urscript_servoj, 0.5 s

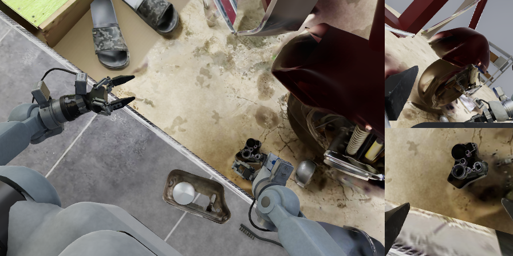R joints -25 57 -67 79 98 -11 26, 366 -43 166, 26 33 -91, 23 -93 -27, 101. L joints 92 -50 -24 -67 -83 -17 74, 317 319 421, 79 -60 14, -53 -53 66, 101. Camera 150 13 1499, 15 11 -98, 59 -80 0
servoj([-0.4398, 1.0023, -1.1644, 1.3854, 1.7032, -0.1971, 0.4521]) # right
rq_move(2) # right
servoj([1.6126, -0.8712, -0.4212, -1.1677, -1.4432, -0.2938, 1.2920]) # left
rq_move(1) # left

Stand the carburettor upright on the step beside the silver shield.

servoj([-0.5110, 1.1789, -1.1330, 1.1621, 1.6142, -0.1377, 0.5520]) # right
rq_move(0) # right
rq_move(0) # left
